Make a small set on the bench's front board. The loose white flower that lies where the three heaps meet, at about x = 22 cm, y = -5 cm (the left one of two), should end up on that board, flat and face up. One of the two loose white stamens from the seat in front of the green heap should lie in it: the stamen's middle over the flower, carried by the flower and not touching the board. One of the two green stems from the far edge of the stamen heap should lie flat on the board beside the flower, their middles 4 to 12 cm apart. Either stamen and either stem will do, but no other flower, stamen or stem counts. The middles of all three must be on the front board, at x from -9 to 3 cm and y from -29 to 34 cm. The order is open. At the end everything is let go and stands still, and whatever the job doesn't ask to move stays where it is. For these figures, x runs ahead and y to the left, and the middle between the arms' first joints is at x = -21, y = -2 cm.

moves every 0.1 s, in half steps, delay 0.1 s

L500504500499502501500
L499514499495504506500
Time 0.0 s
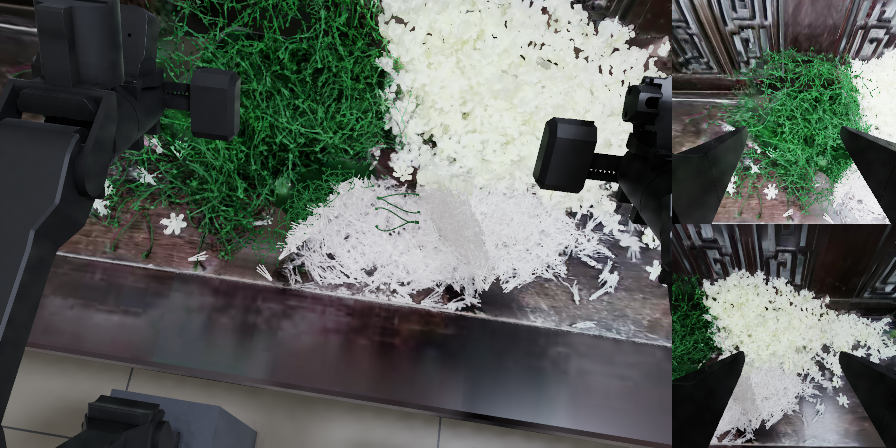C567 R573636331511565575599500486086 L458636349510564576599501486087

L499532499492510512500
L497546497488516519500
L494560495484522523500
L493568490480528525500
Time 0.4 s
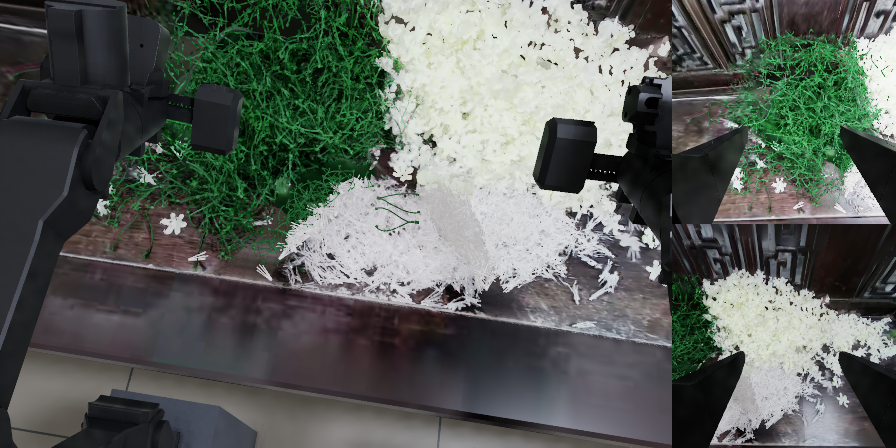C567 R573636331511565575599500486086 L457643348509570571597509478086

L491578486477532525500
L492584482476536527500
L492588476476538527500
L493588469474542525500
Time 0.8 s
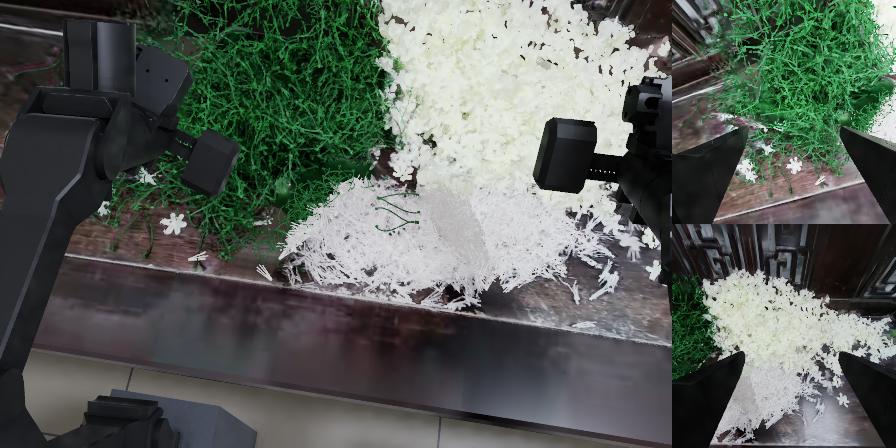C567 R573636331511565575599500486086 L455659345511582557587520455086

L491588465473544521500
L493586461472546518500
L493580458474546514500
L495574455476546511500
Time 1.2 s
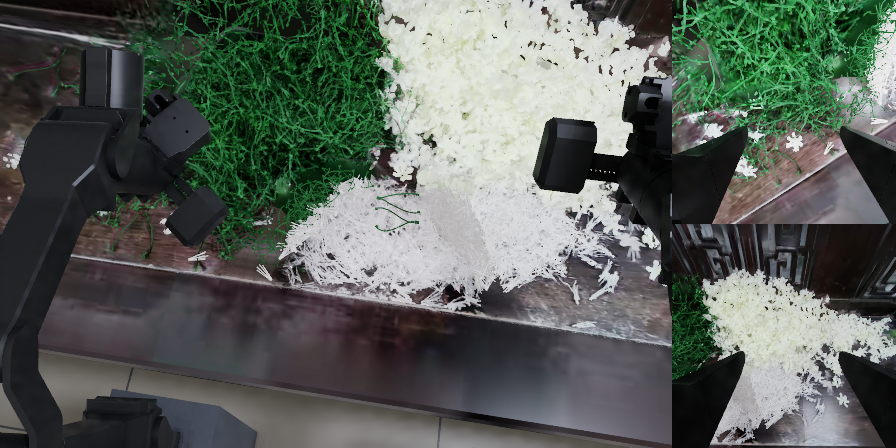C567 R573636331511565575599500486086 L453676337513592537565520427086

L498566455479544508500
L497558456479540505500
L498550458482536502500
L500540462484530499500
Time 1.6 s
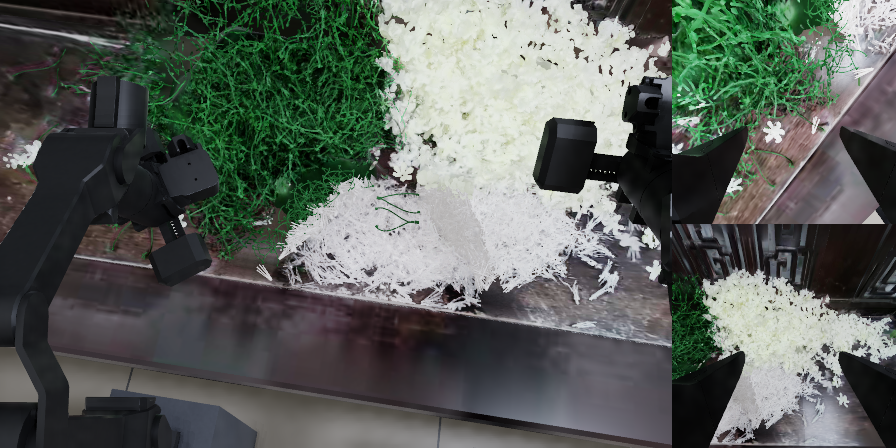C567 R573636331511565575599500486086 L452688328517597518540510409086

L500532467489526498500
L500522476491520498500
L501514487496512499500
L501504496
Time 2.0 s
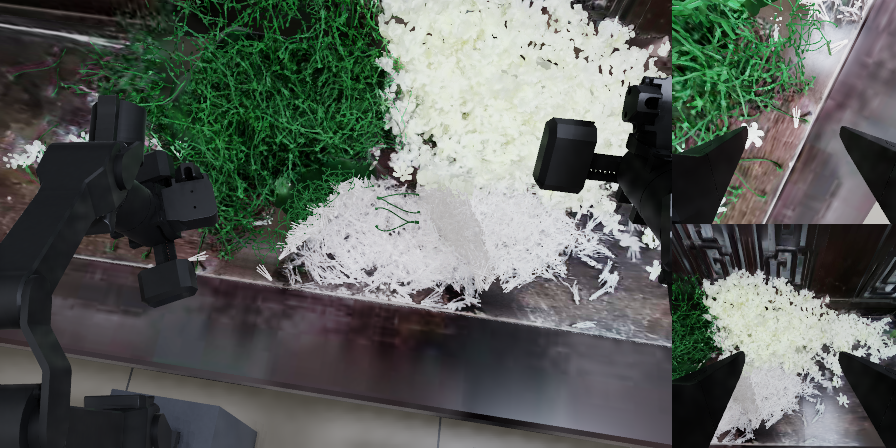C567 R573636331511565575599500486086 L452694323520598507525502403086

hold
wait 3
R496502504499498499500
R488512516493490496500
R473524532484482494500
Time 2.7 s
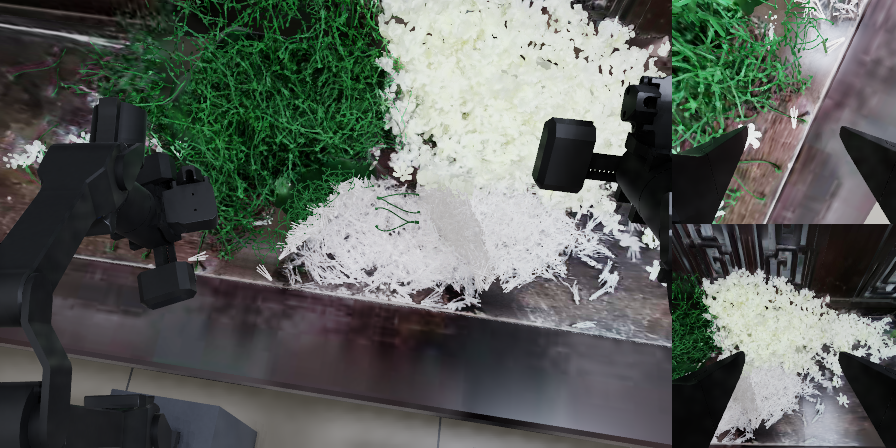C567 R572636332511566575599499487086 L452694322521598507524502403086

R460536547476472491500
R446548556471464487500
R436564561467456486500
R423576563464450483500
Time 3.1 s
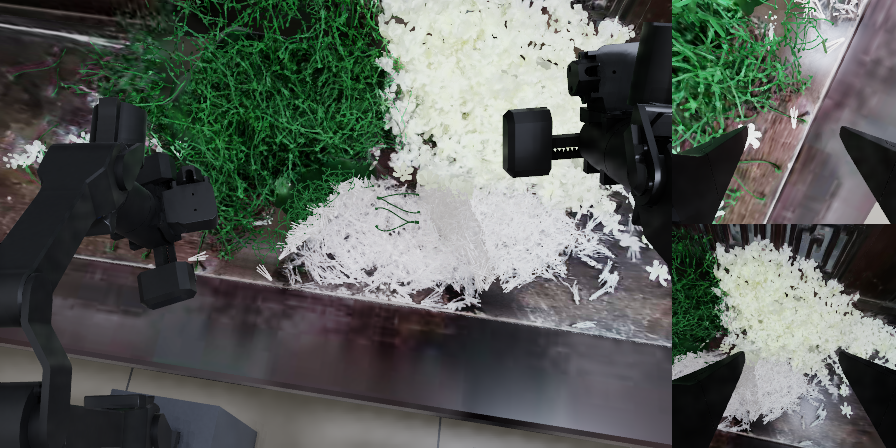C567 R564645341501578563599491509086 L452694322521598507524502403086

R412588558463446485500
R406596549463444485500
R404602540463444487500
R406604528464446489500
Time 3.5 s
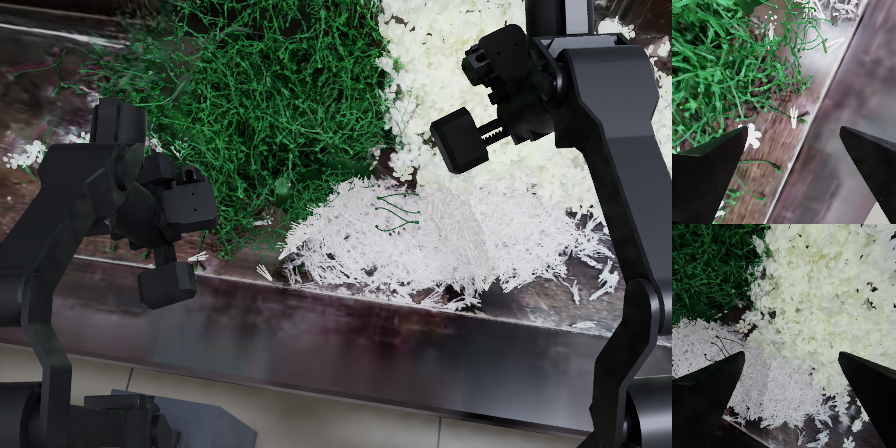C567 R546663352491592538587489547086 L452694322521598507524502403086

R413602518468450490500
R422594508473454491500
R435578500479462494500
R452558496484472496500
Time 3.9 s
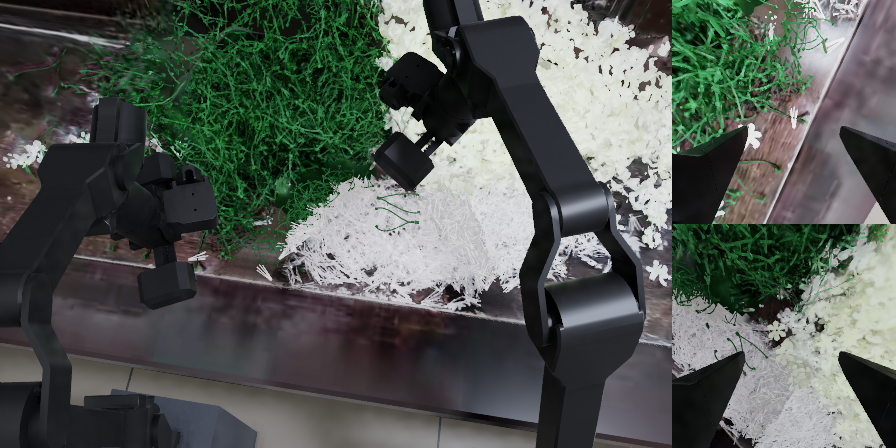C567 R530683354488598513566498575086 L452694322521598507524502403086

R472534498490484499500
R487514499496492499500
hold
hold
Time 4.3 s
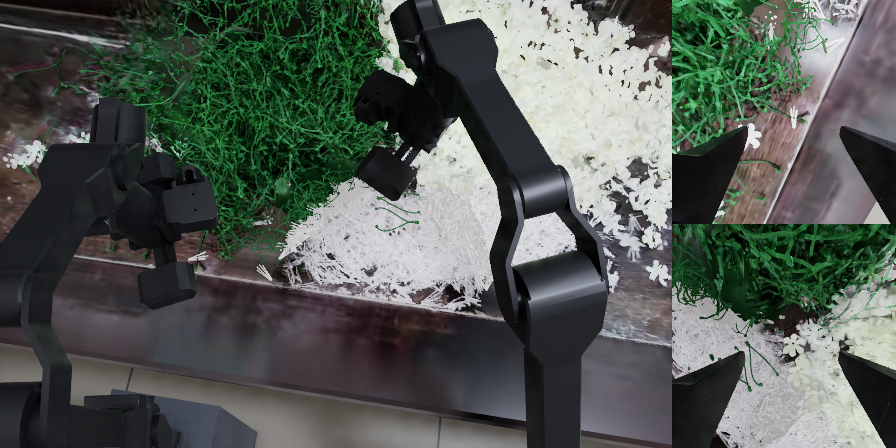C567 R525690354488599505557502582086 L452694322521598507524502403086

hold
hold
R501502501501502501460 L501504499500500500460
R501504501501500501460 L503508500500500500460
R500506500500500500466 L503510500500500500460
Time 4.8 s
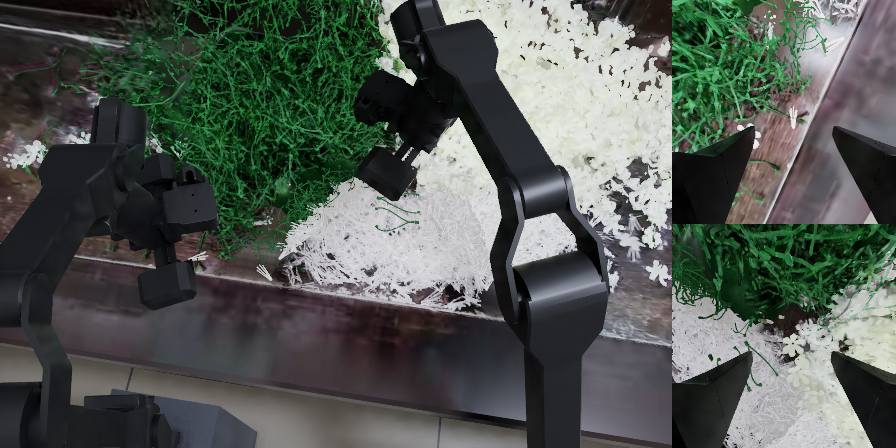C567 R525690354488599506558502582061 L452695322521598507524502403062

R500506500500500500488 L501510501500500500464
R499506501500500500508 L503510500500500500486
R500508500 L504508501500500500495
R500506500 L503508500500500500507
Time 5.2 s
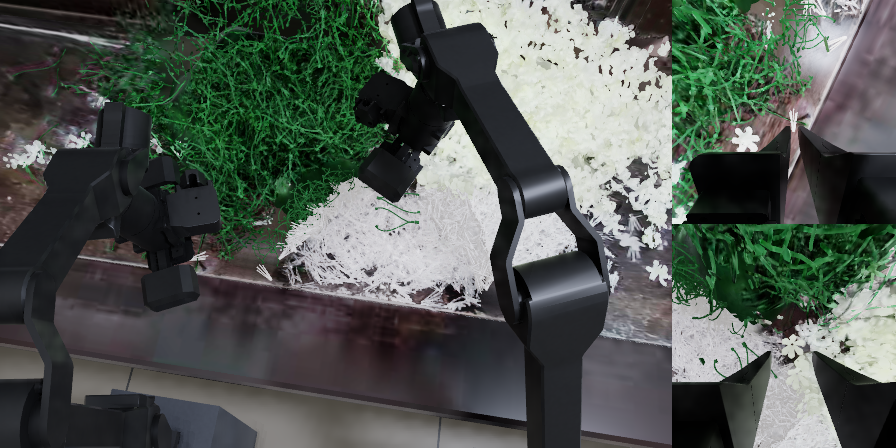C567 R525691354488599506558502582037 L453697322521598507523502403013

R500506500 L501510501
R501508499 L501510501
R501508499 L501510501
R500506500 L503508500500502500500
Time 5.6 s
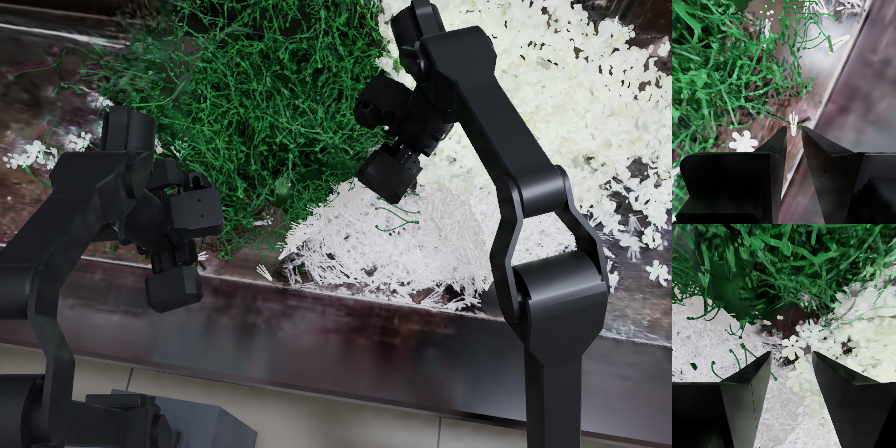C567 R525693354488599506558502582037 L453698322521598507523502403014

R500504500 L504508501
R500506500 L503510500
R500508500 L503510500
R500508500 L501510501
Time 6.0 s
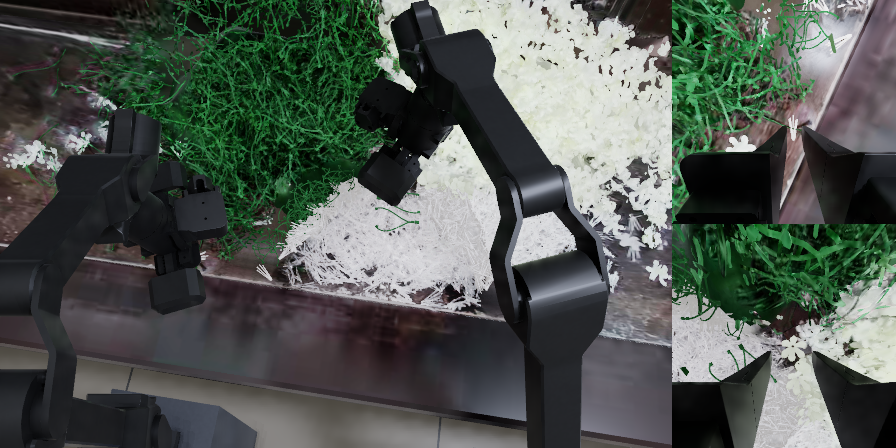C567 R525694354488599506558502582037 L454700322521598507522502403014

R500508500 L501510501
R501508499499502501500 L503508500
R501508499 L503508500
R501506501 L503508500501500501500
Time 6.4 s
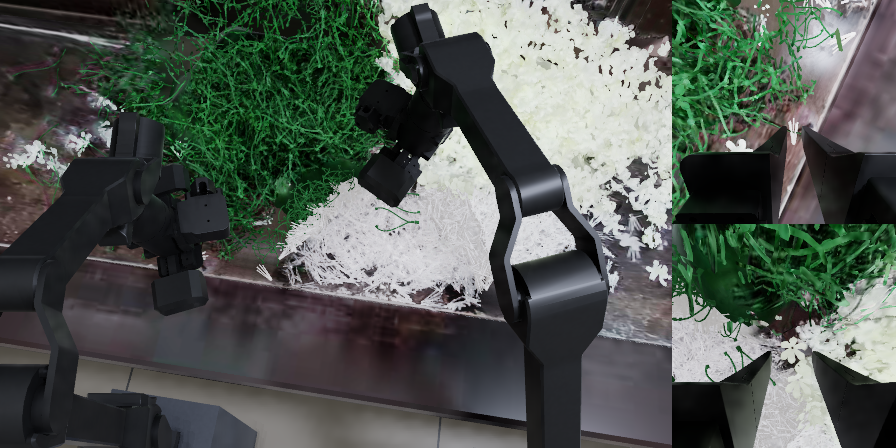C567 R525695354488599506558502582037 L454702322521598507522502403014

R500508500 L500506500
R500510500
R500510500
R501508501
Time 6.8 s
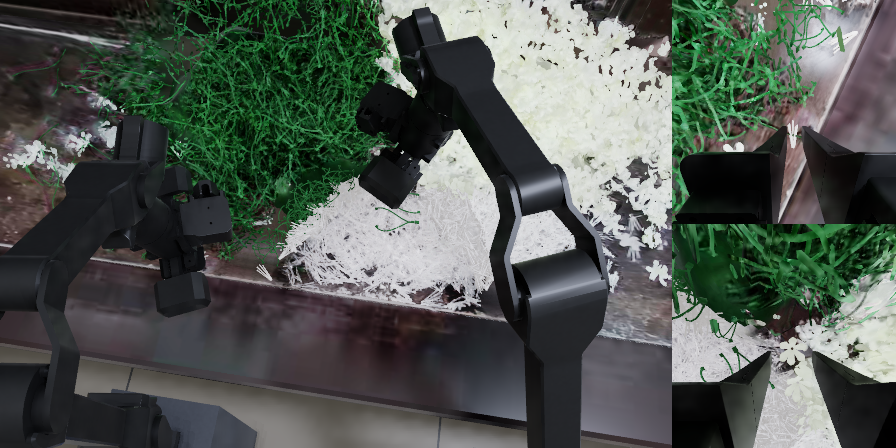C567 R526697354488599506558503581037 L455703322520598507522503402014

R500510500
R500512500
R499510499
R500510500
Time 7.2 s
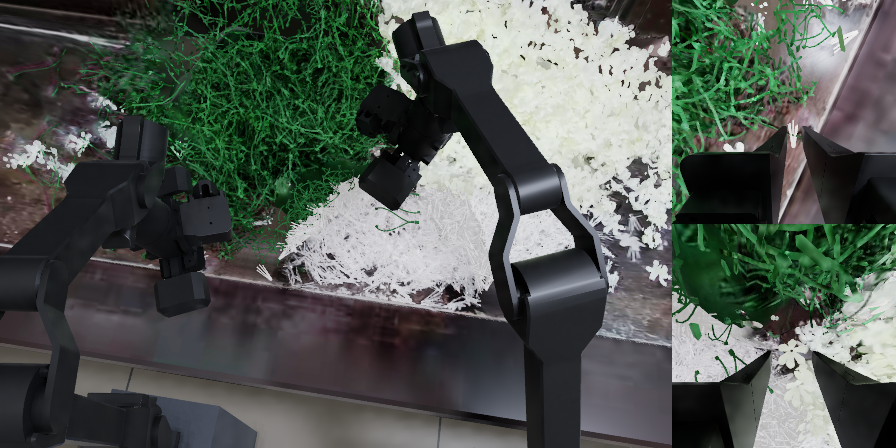C567 R526698354488599506558503581037 L455703322520598507522503402014

R500510500
R501510499
R499510499500502500500
R500510500
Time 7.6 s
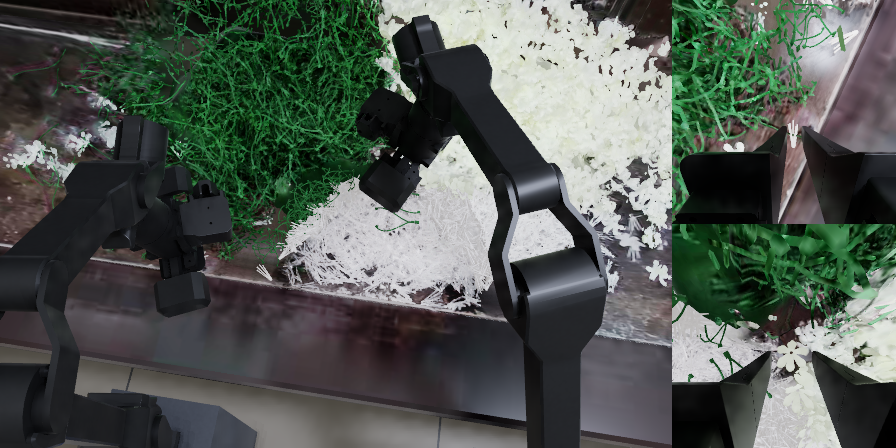C567 R526700354488599506558503581037 L455703322520598507522503402014

R500510500
R500508500
R500504500 L500504500
L501506501
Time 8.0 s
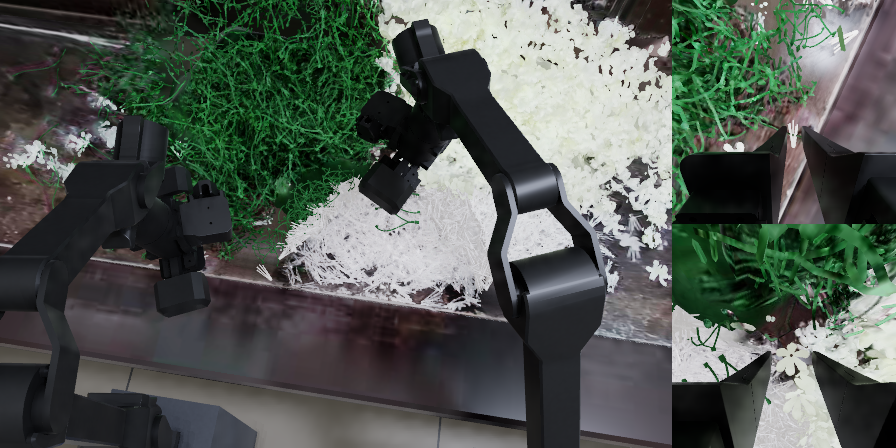C567 R526702354488599506559503581037 L455703322520598507522503402014

L500510500
L500510500
L500500500
L500500500
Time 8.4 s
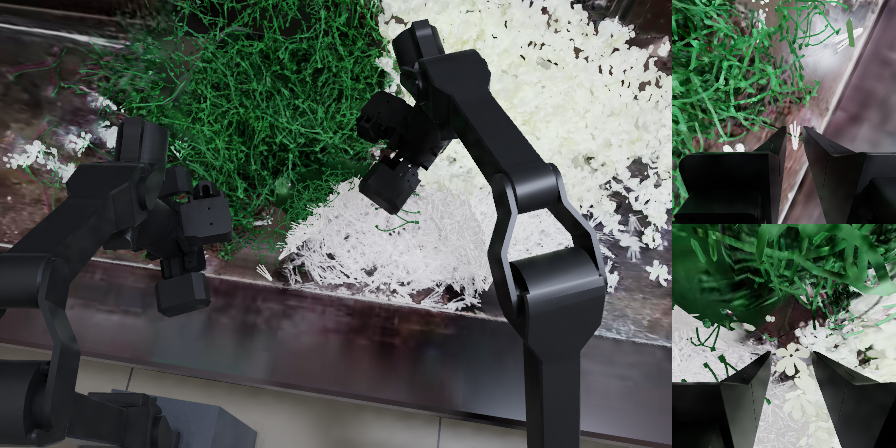C567 R526702354488599506559503581037 L455704323520598508522503403015

L500500500
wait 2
R500500500500500500495 L500500500500500500495
R500500500500500500495 L499498501501500501495
R500498500500500500492 L500500500500500500495
R500500500500500500492 L499500499500500500495
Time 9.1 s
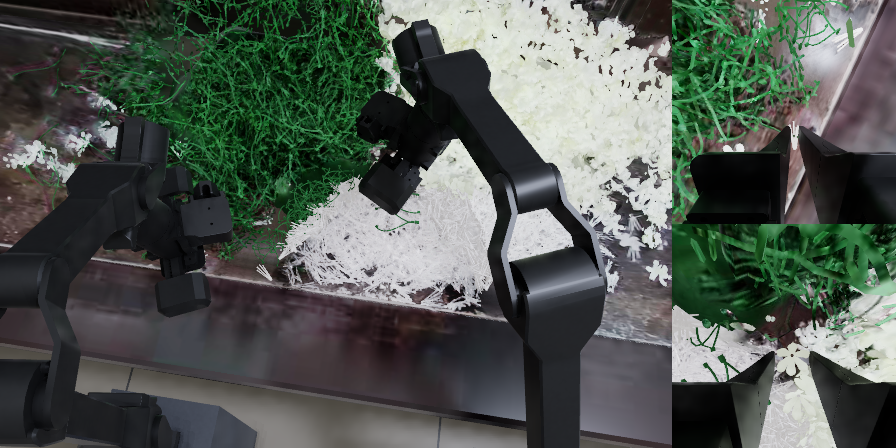C567 R526702354488599506559503581031 L454704323520598508522503403007

R500500500500500500495 L500498500500500500495
R500498500500500500492
R500500500500500500495
R500500500500500500495
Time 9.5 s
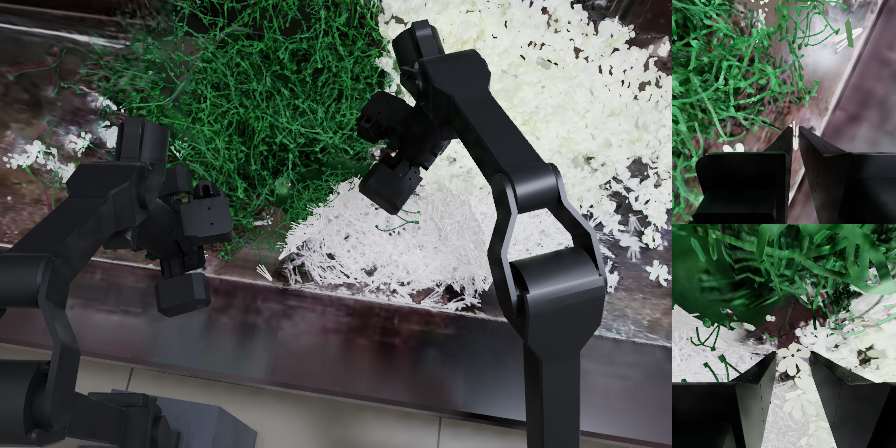C567 R526702354488599506559503581028 L454703323520598508522503403004

R500484500500500500506 L500484500500500500506
R500468500 L500470500
R498440487 L473442503500484500500
R495422473 L448424504500468500500
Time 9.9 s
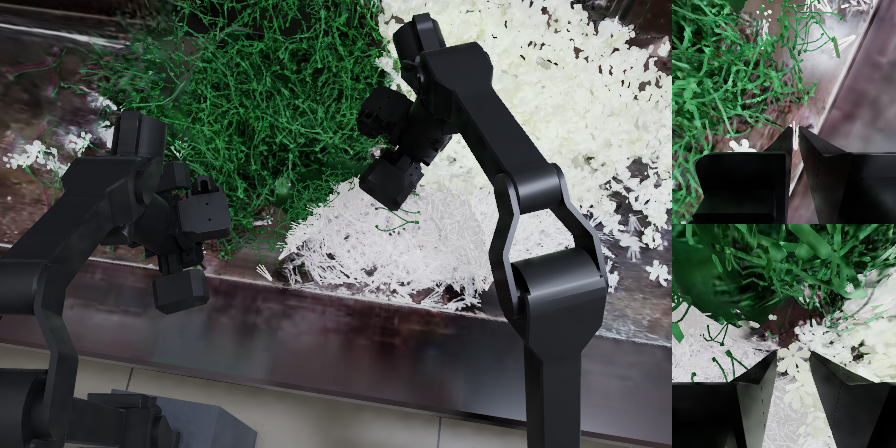C567 R526698354488599506559503581028 L454699323520598508523503403004

R488420445 L427420503500460500500
R478426423 L416428499500460500500
R476434408 L411432500500460500500
R476436405 L412434498500460500500
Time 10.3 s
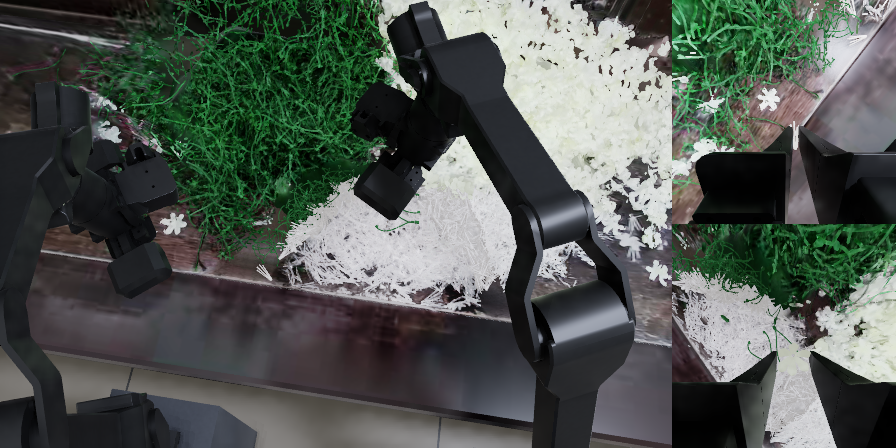C567 R523682343488599506559502581028 L439684324517598513548503413004

R486462441 L449462497500476500500
R496488480 L483488498500492500500
hold
hold
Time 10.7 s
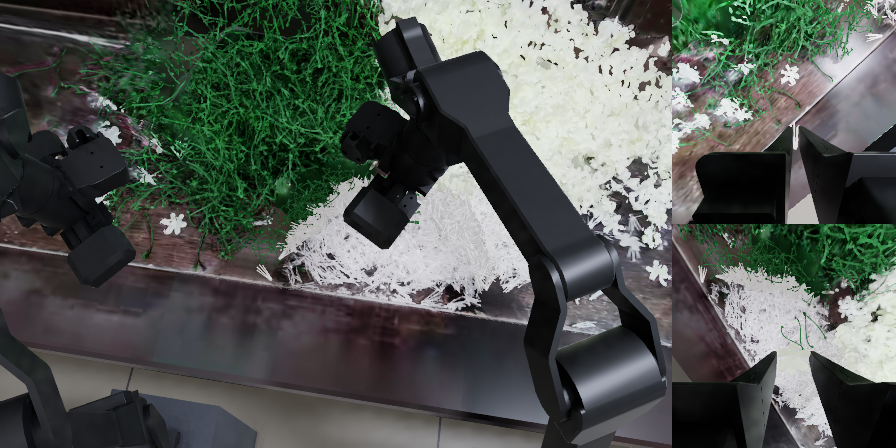C567 R521675333488599506559502581028 L431678323515598515560503420004

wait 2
R487506496
R454522485
R409542466499496499500
R374560442499494499500
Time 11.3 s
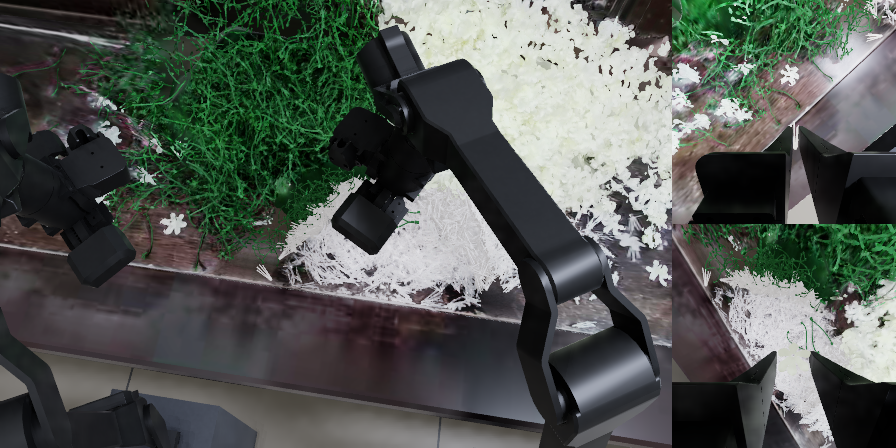C567 R515678331488599506558502581028 L431678323515598515560503420004

R358572418499494499500
R360576396500496500500
R372574382500494500500
R396566386
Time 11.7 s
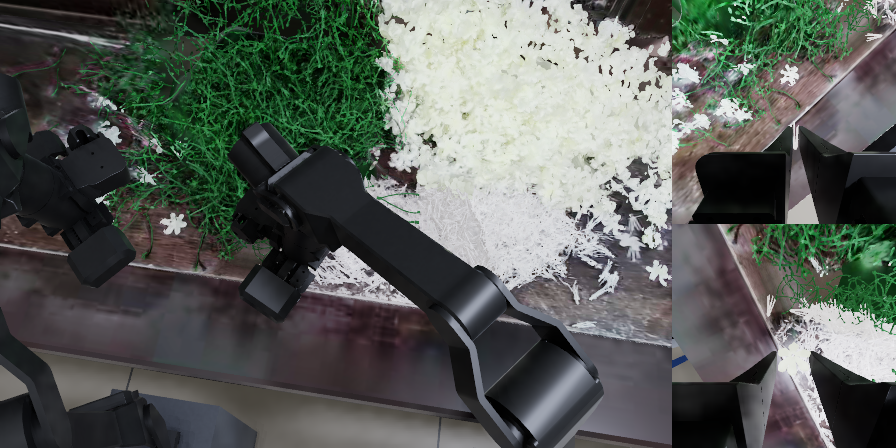C567 R488692314489599506555501583028 L431678323515598515560503420004

R425554404500496500500
R459532438
R485512475
R498504496
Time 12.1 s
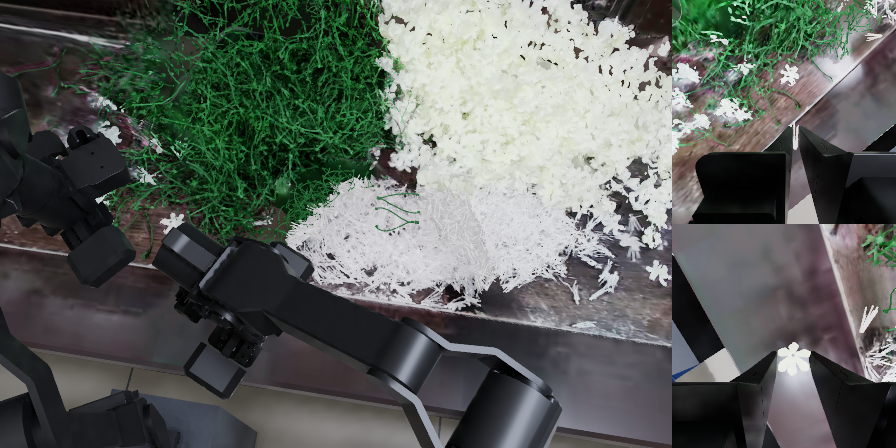C567 R475700297489599507553500585028 L431678323515598515560503420004

hold
hold
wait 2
R499504499
R499508499
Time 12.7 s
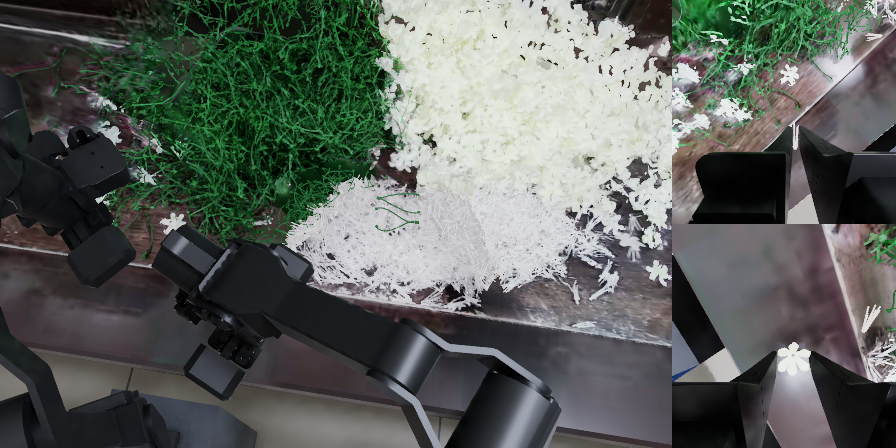C567 R475701297489599507553500585028 L431678323515598515560503420004

R500510500
R501510499
R503510500
R501510499
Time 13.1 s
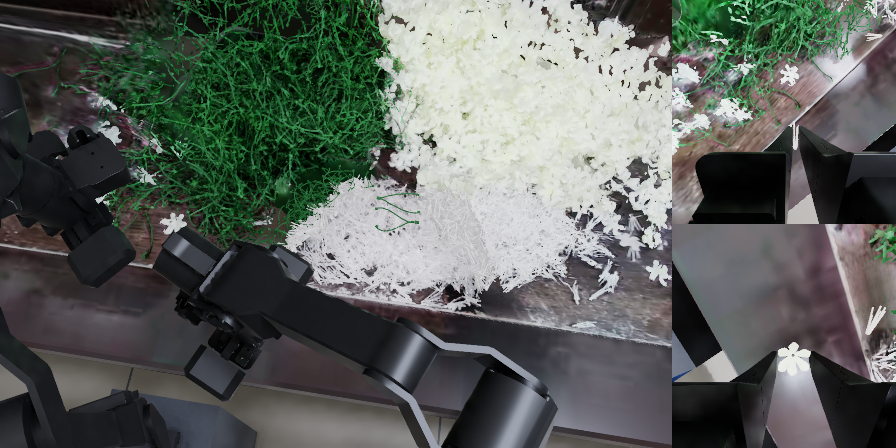C567 R475702297489599507553500585028 L431678323515598515560503420004

R500510500
R501508499
R500500500
R500500500
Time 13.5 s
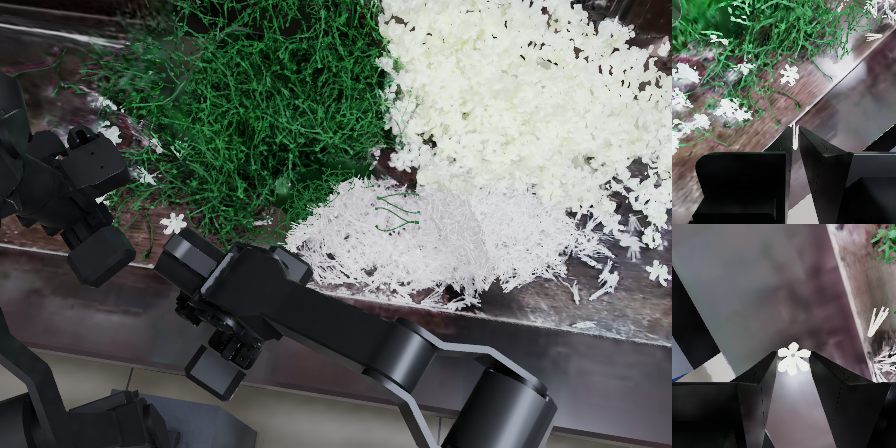C567 R475703298488599507553500585028 L431678323516598515560503420004

R499500499
hold
hold
hold
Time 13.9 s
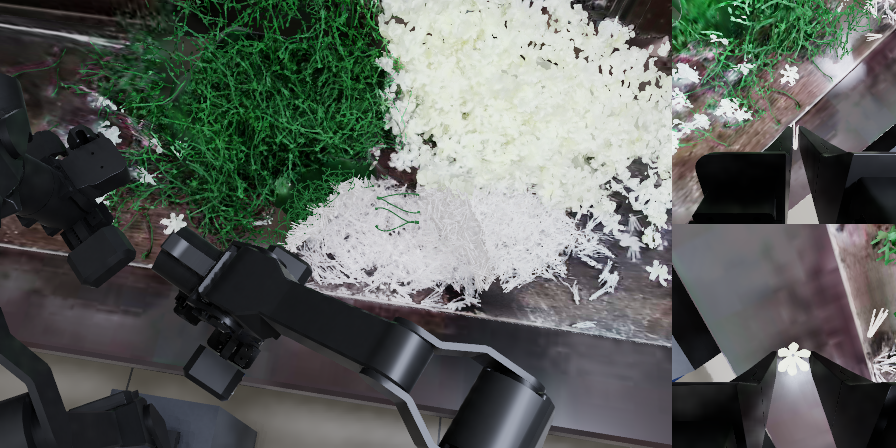C567 R475703298489599507553500585028 L431678323516598515560503420004

R503500500501500501514
R501498499501500501511
R501498499500500500506
hold
R500476503
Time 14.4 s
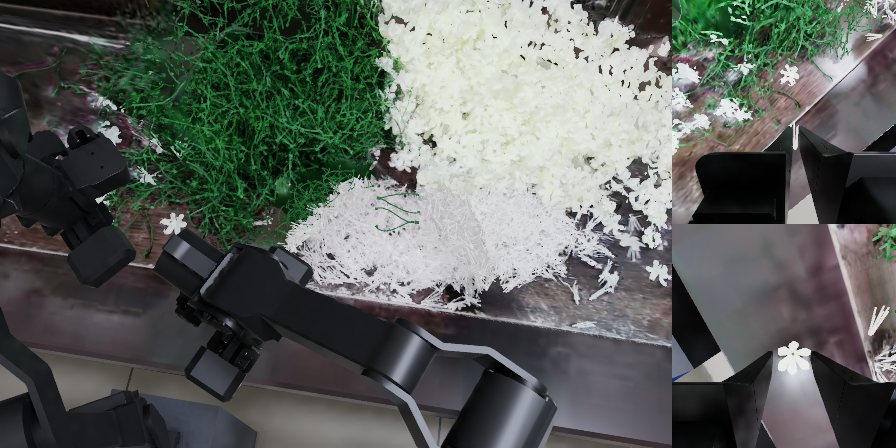C567 R475703297489599507553500585037 L431678323516598515560503420004

R503454503
R522426520
R543414536
R565418557
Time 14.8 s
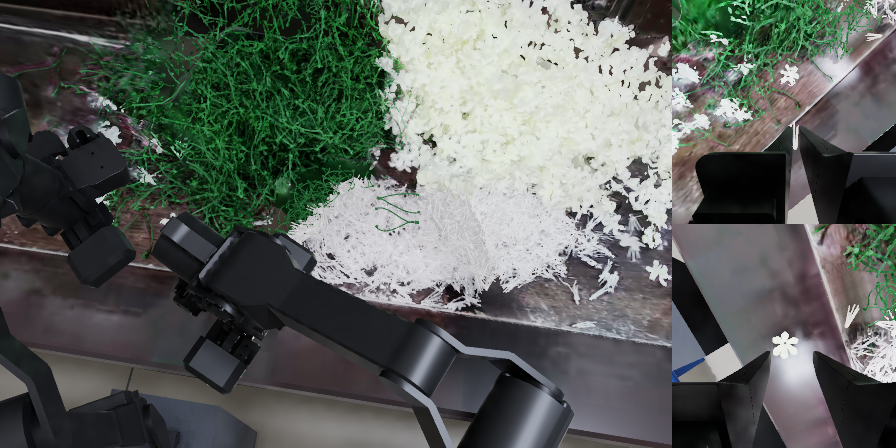C567 R478693300489599507553500584039 L431678323516598515560503420004

R575428560
R550460537
R515484511
R496500499
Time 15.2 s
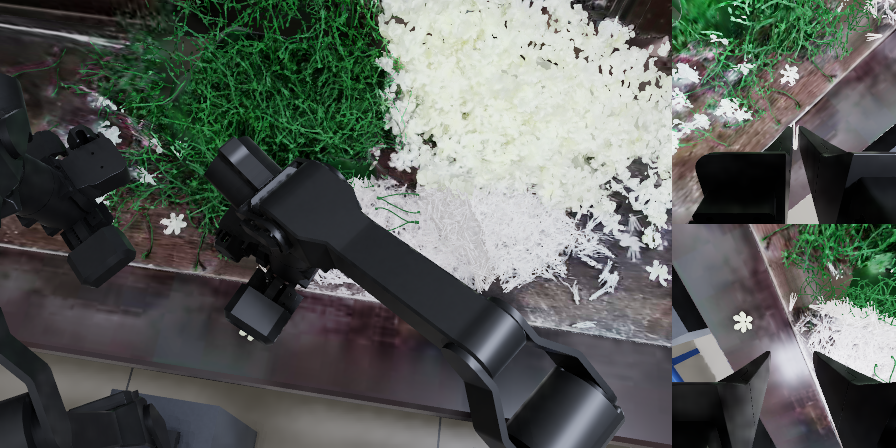C567 R488682309489599507553500585039 L431678323516598515560503420004

hold
hold
hold
R512504514499510499500
R550520549494540495500
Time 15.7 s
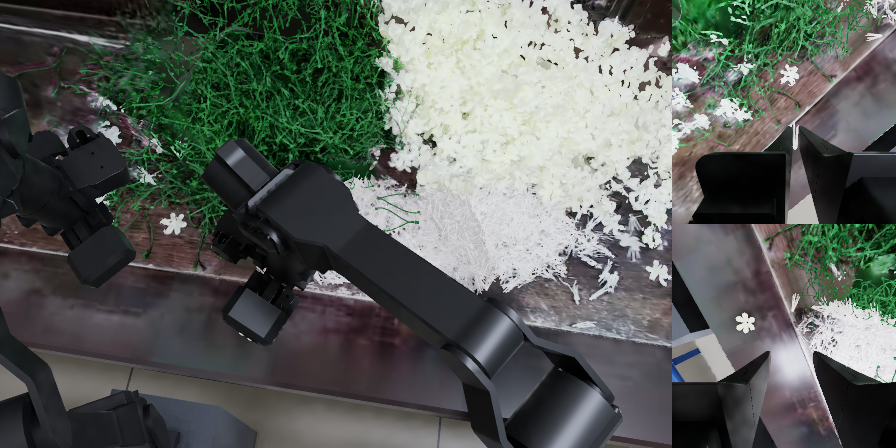C567 R488682309489599507554500584039 L431678323516598515560503420004

R597536589487576491500
R636548606482602487500
R649550598482604487500
R638544575487592488500
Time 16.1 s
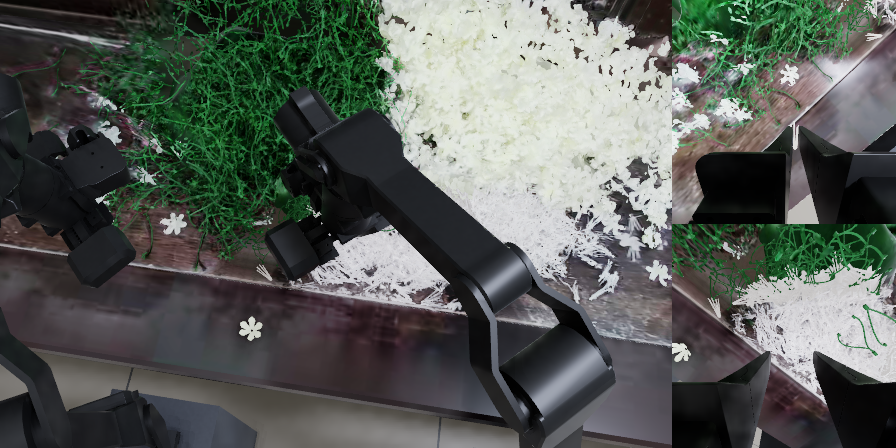C567 R508689325498600502589501545039 L431678323516598515560503420004

R595528544491560492500
R540510515496526496500
R507502504
hold
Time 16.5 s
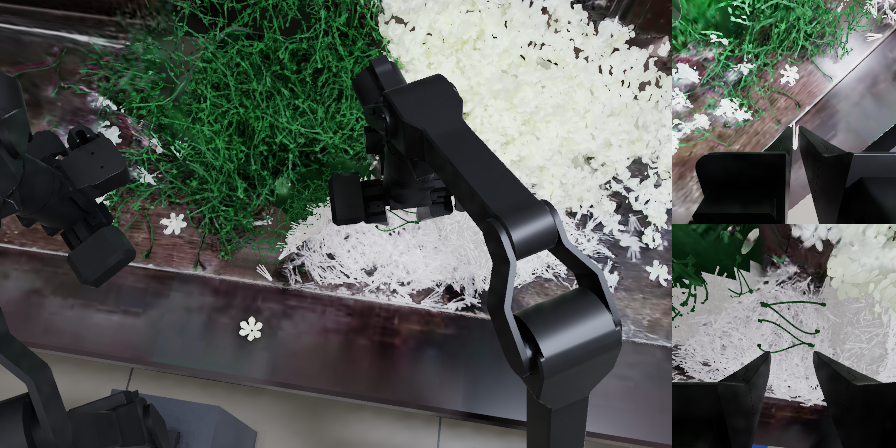C567 R524694333504600496599496511039 L431678323516598515560503420004

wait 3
L506500500
L515504498499498501500
L535510494497496500500
L550514489497494500500
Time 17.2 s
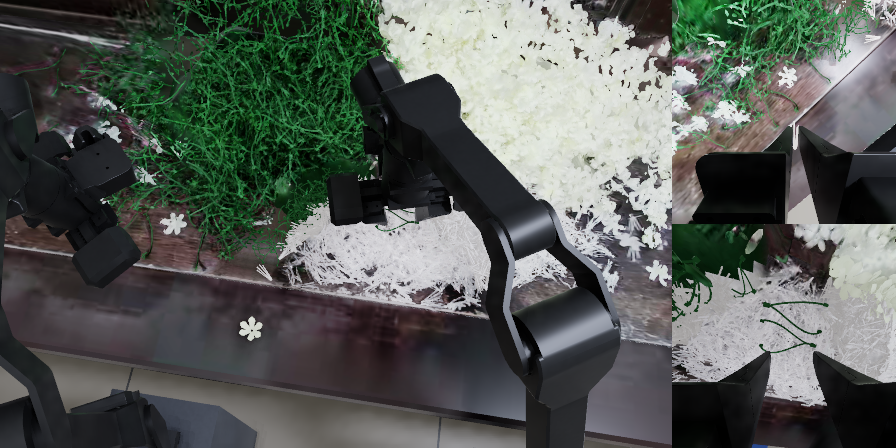C567 R524694333504600496599496511039 L433678323515598515560503420004

L563518485496494499500
L571520479494492500500
L577524473496490502500
L578526465497490500500
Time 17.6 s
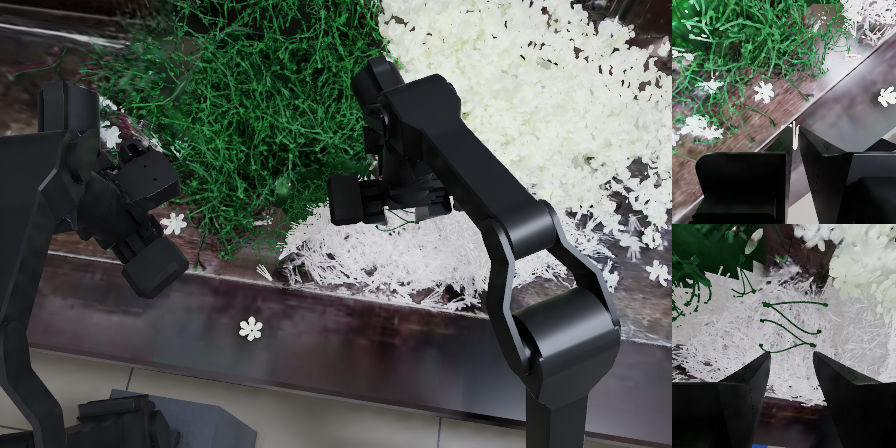C567 R524694333504600496599497511039 L446682320514598513564501423004

L577528457497488500500
L572528452497488500500
L566530449499488499500
L557530447499488499500
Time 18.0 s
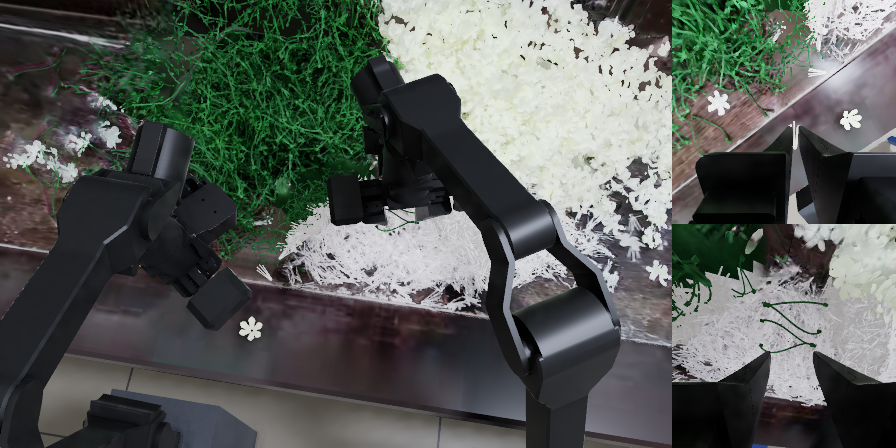C567 R524694333504600496599497511039 L461687311512599512570500429004

L549530447499490499500
L540526450501490499500
L532524456501490499500
L524520465501494499500
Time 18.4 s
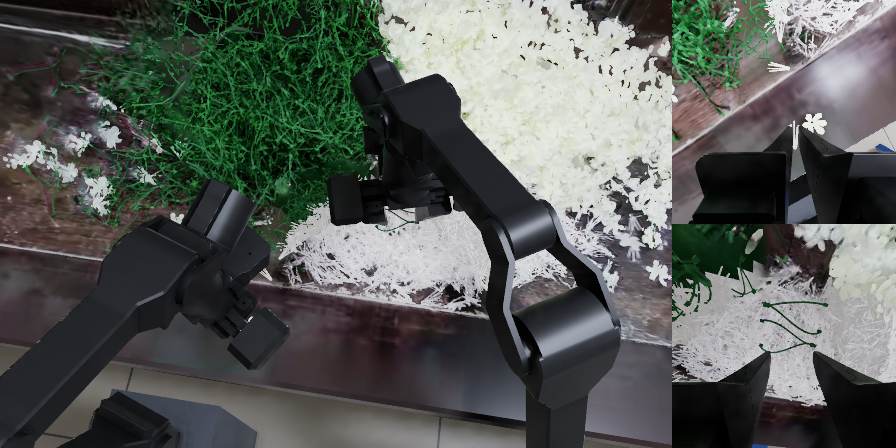C567 R524694333504600496599497511039 L470693301512598513575500434004

L516514474500494497500
L509508484
L503504494
hold
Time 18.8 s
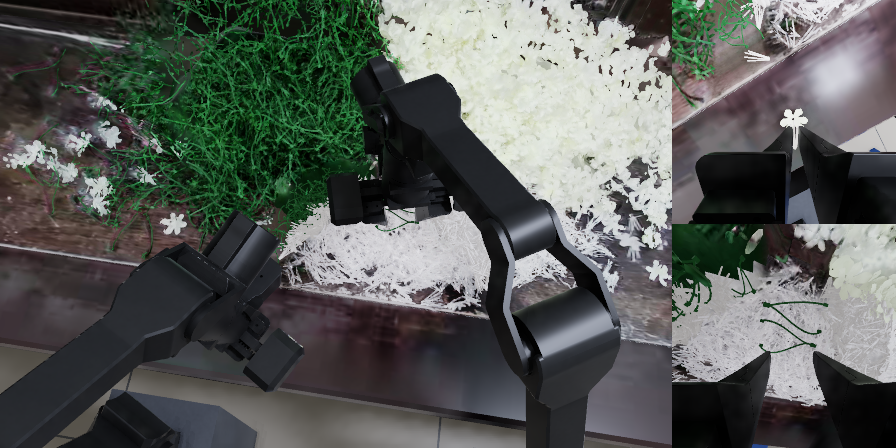C567 R524694333504600496599497511039 L473695296512598514577499436004

hold
hold
hold
R500502500501500501531 L501502501
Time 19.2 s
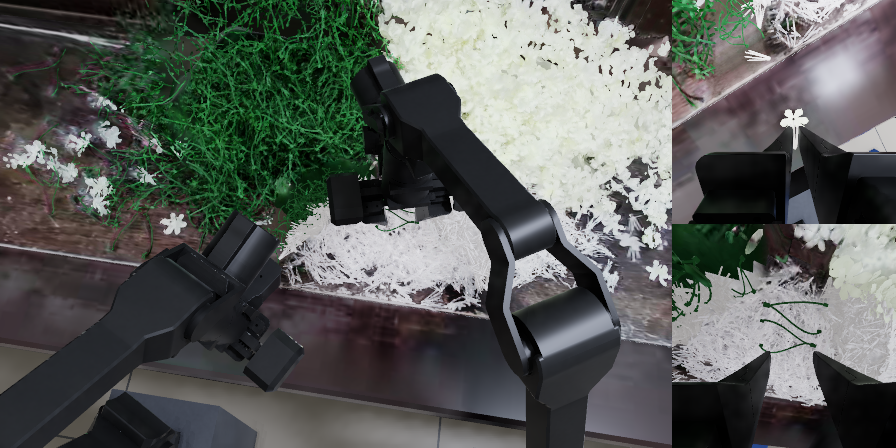C567 R524694333504600496599497511039 L473695296512598514577500437004

R500506500501502501531 L503506503
R499510499500502500519 L503508503
R499506501 L503510500
R500508500 L503508503
